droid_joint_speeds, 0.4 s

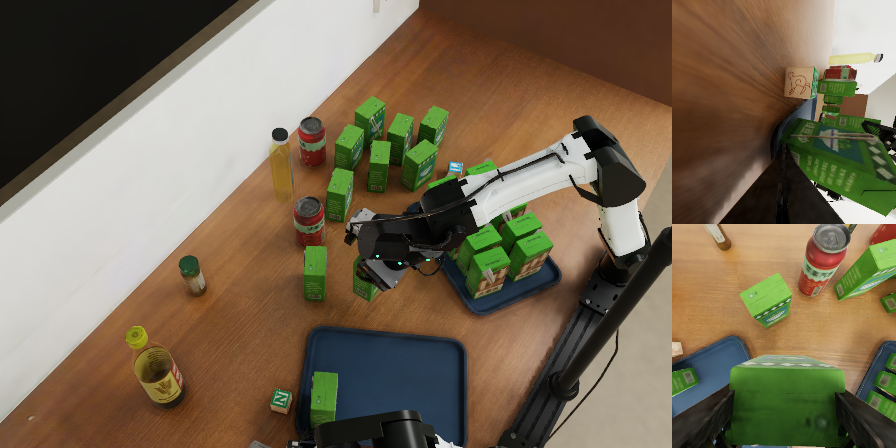R joints 48 115 95 -46 23 42, 369 63 142, 52 0 -85, 2 -100 1, 55. L joints 44 128 64 -50 60 28, 300 339 19, 46 -76 -46, 23 -40 89, 0. Camera 78 580 1101, 33 -47 -82, -82 -58 0

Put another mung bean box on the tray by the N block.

[0.23, 0.50, 0.49, 0.17, -0.27, -0.53, 0.67, 0.00, 0.00, 0.00, 0.00, 0.00, 0.00, 1.00]
